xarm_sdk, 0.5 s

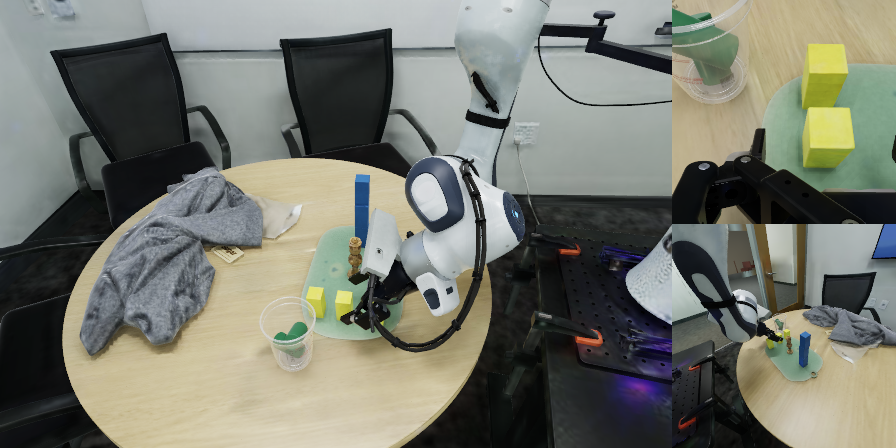R 537 100 55, 71 3 -71, 9 -100 5, 88. Camera 405 574 651, 23 -73 -64, -96 -27 -3
arm.set_servo_cartesian([537.0, 99.9, 55.1, 176.1, -44.9, 7.7])
arm.set_gripper_position(850)

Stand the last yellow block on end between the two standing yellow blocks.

arm.set_servo_cartesian([536.5, 100.4, 147.3, 176.3, -44.9, 7.6])
